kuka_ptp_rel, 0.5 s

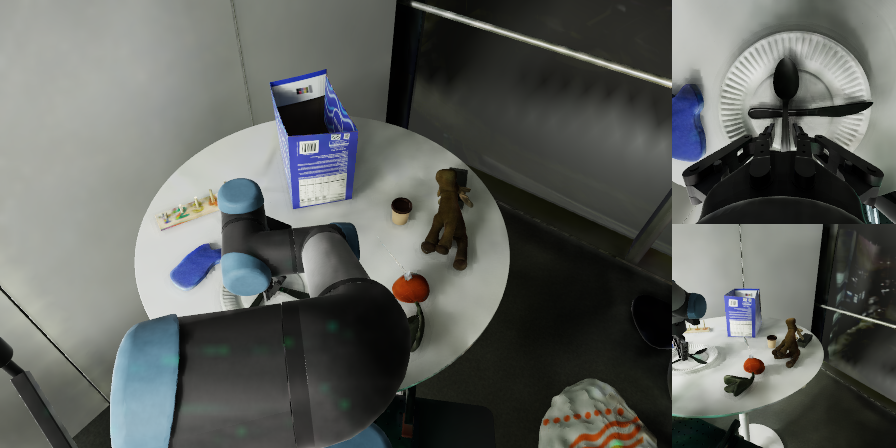R joints -161 -94 131 -127 -90 36, 324 251 27, 1 0 -100, -30 -96 0, 29. Camera -202 -4 870, 66 11 -75, 17 -99 0

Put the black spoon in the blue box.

PTP_REL {A1 0.07, A2 0.01, A3 -0.06, A4 -0.06, A5 0.00, A6 0.03}
GRIP(0.0)
